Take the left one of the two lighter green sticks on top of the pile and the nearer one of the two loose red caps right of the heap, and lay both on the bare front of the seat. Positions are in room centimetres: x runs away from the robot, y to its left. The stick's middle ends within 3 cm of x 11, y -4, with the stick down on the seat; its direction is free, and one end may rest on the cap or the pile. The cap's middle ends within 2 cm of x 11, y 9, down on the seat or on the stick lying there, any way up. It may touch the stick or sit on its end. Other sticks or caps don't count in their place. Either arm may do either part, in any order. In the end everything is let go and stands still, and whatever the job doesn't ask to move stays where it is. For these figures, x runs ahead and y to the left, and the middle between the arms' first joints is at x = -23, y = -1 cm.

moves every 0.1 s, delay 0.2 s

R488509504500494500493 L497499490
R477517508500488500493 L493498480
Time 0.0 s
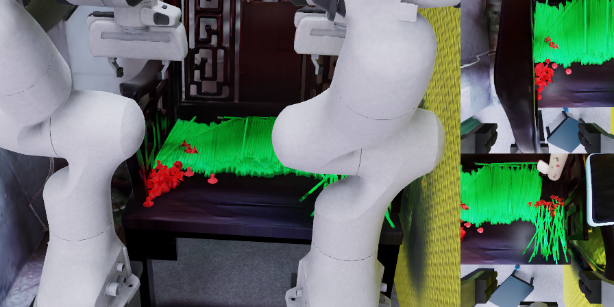C530 R557614531499600503599501489078e545532413 L452619540499600497599501487078e429531429

R466526511500482500493 L486497474
R460533513499479500495 L480496471
R464532511498481500500 L479496473
R464533512498481501496 L473496479
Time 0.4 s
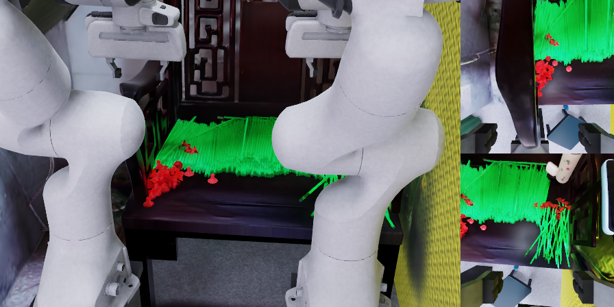C530 R551617533500600504600500499063e546531416 L451618537499600496599501488078e429532426

R464533513498481501493 L468496483
R467530512499483501500 L469497487
R465531512499482501496 L469497490
R463532512499481501493 L469497493
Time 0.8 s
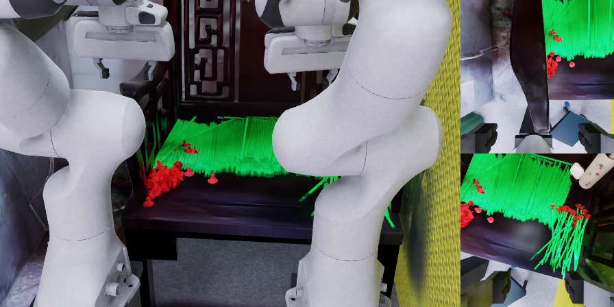C530 R541624536500600503598499518054e548528424 L445616533499600496599500488078e427536418

R467529511498482502500 L473498494
R465530512498482501496 L480500494
R463531515498481501492 L488501494
R466528515498482501500 L492501494
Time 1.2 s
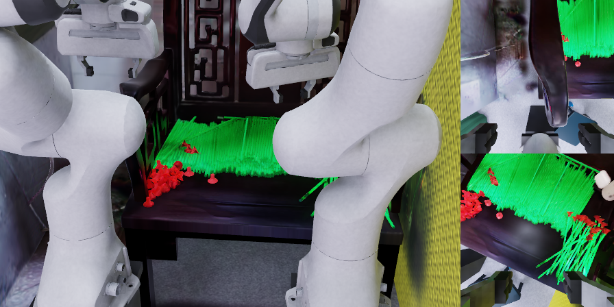C530 R532632539500600503594498535045e548526433 L437615532500600497599500488078e428538416

R464529516498482501496 L494501494
R462531516498481501494 L494501494
R465528515498483501500 L494501494
R464531515498482501500 L495501495
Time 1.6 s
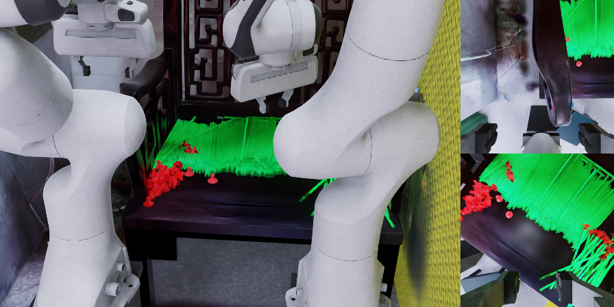C530 R522639542500600503586498551032e546524444 L436615532500600497599500488078e428538415

R463533516498480501500 L496502496
R467530515498482501500 L498502497
R466533515498481501500 L499501499
R465536515498480500500
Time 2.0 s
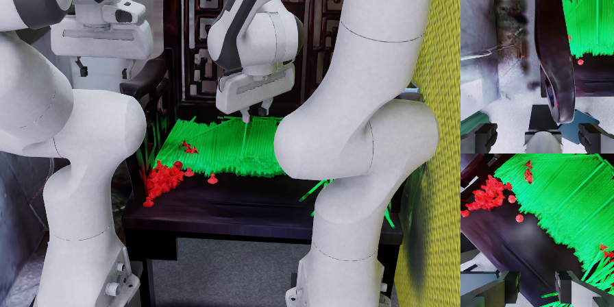C530 R513646545500600502576499565033e543525455 L435615531499600497599501488078e428539414

R469533514499482500500
R468537513499481499500
R468540513499480499500
R472537512499482499500
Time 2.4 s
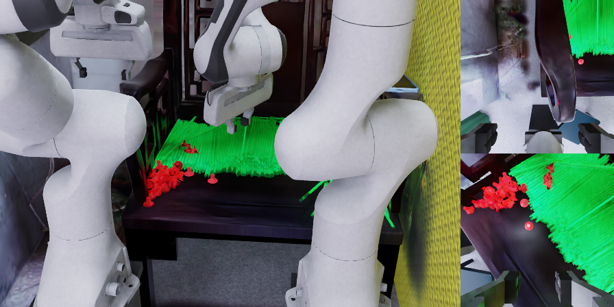C530 R503654548499600501563499577033e539527467 L435615530499600497599501487078e428539413

R474538511499482500500
R477536510499483500500
R480534509499484500500
R482530508499486500500
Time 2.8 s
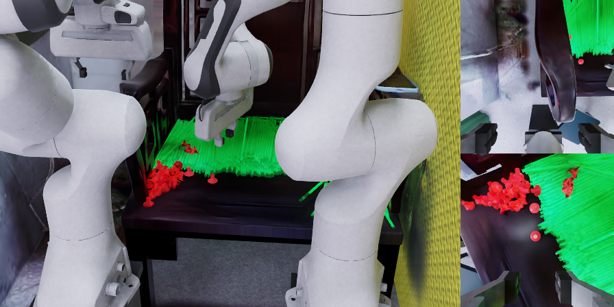C530 R496663550500600501549500587033e535531477 L435615530499600497599501487078e428539413

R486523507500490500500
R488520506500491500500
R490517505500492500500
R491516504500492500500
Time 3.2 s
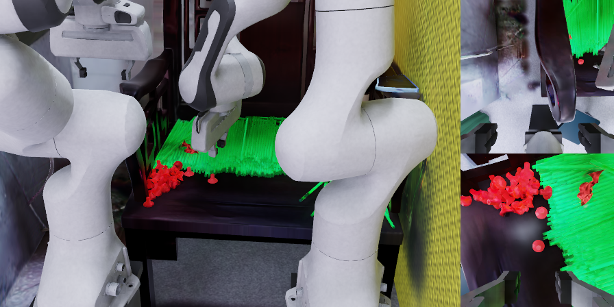C530 R492671552500600500539500592033e532535485 L435615530499600497599501487078e428539413

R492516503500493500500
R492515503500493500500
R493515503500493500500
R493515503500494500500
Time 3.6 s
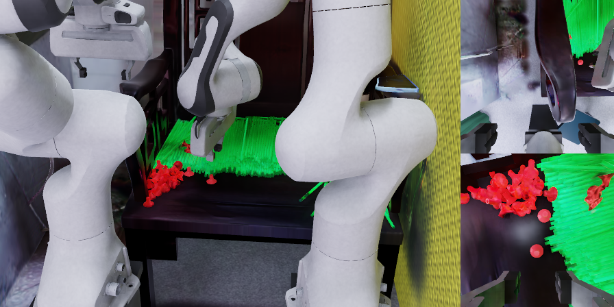C530 R490674552500600500535500594033e531537488 L435615530499600497599501487078e428539413

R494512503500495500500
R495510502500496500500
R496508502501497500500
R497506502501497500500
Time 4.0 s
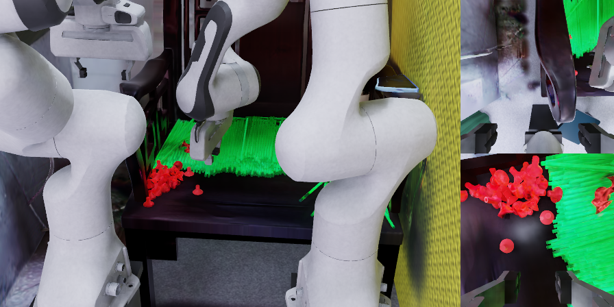C530 R489676552500600499531501595033e530538490 L435615530499600497599501487078e428539414

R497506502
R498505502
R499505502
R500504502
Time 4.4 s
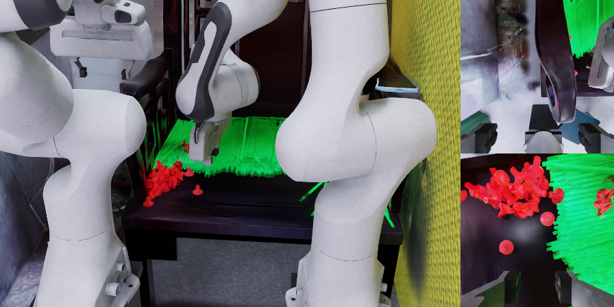C530 R488677552500600500530500595033e530539490 L435615531499600497599501487078e428539414

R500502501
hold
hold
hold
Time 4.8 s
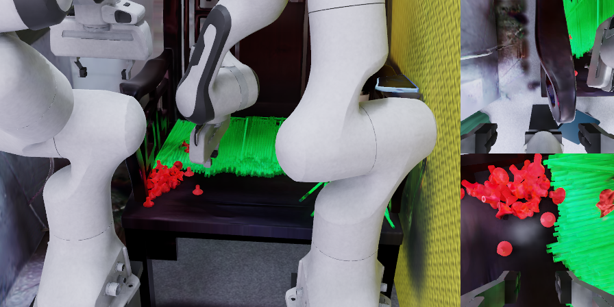C530 R488678553500600500529500596033e529540491 L435615531499600497599501487078e428539414

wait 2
R497502494
R493505488
R488509480
R485512474
R484516471
R485518470
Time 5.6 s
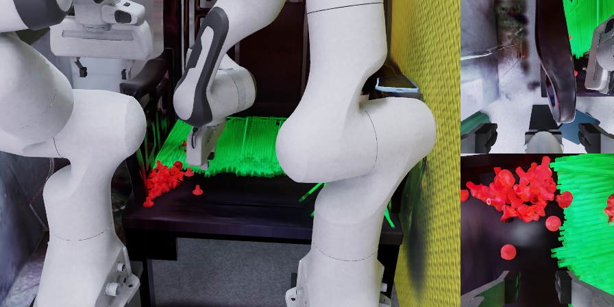C530 R485679551500600500527500596033e528540491 L435615531499600497599501487078e428539414

R489521476500503500500
R493524482500503500500
R498522489500504500500
R500520494500504500500
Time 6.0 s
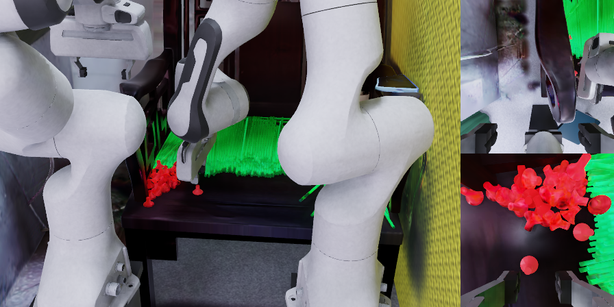C530 R480684543500600500525500597033e524542492 L435615531499600497599501487078e428539414

R501513497500504500495
R500507499500504500495
R499503500500503500494
R498500500500503500494
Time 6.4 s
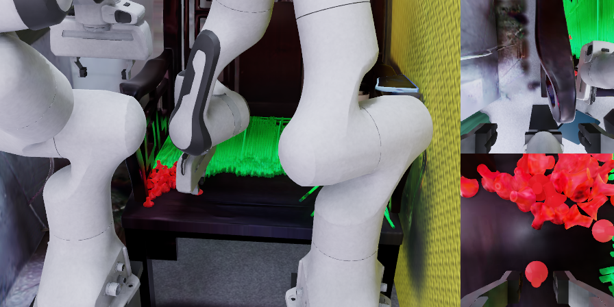C530 R481690541500600500526500597027e521545495 L435615531499600497599501487078e428539414

R498500500500503500495
R498500499500503500494
R498501499500503500494
R499501499500502500495
